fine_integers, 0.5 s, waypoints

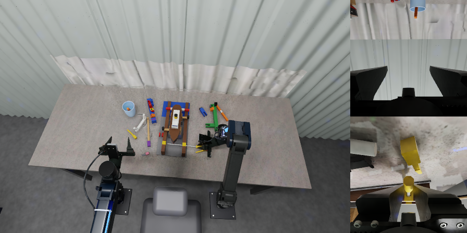R 320 -161 36, -4 72 -69, -99 5 11, 16. L 247 260 301, 100 2 -8, -2 100 0, 84. Camera -82 -27 1173, 47 2 -88, 4 -100 0
32047,-16092,3572,-16854,18560,8282,1560,24712,26045,30120,-94,16546,161,8380

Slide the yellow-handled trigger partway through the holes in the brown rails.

32194,-15285,3635,-16944,18566,8234,0,24712,26045,30118,-93,16546,162,8380
